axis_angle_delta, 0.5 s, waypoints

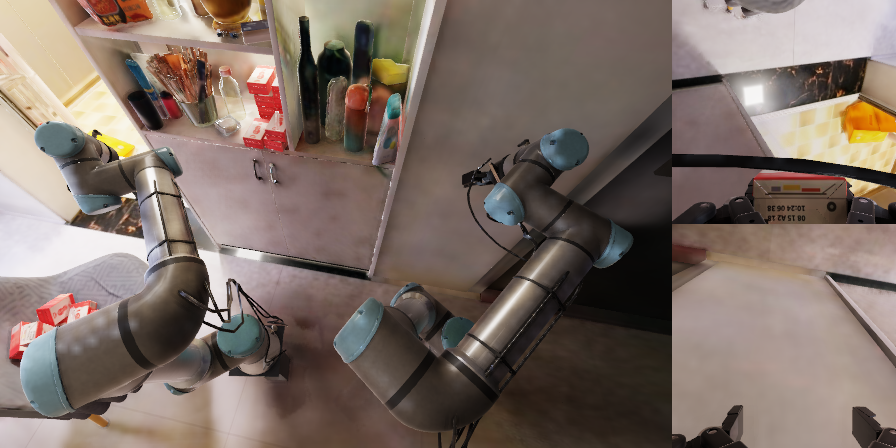R 377 -362 432, 50 1 -87, 1 100 2, 87. L 434 707 416, 53 30 -79, 14 89 44, 61. Camera -191 44 1056, 56 1 -83, 2 -100 1

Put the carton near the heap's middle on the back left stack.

left position: 4.0 -19.0 14.8; rotation: -0.51 -0.85 -0.16 42.8; gripper: 2.2
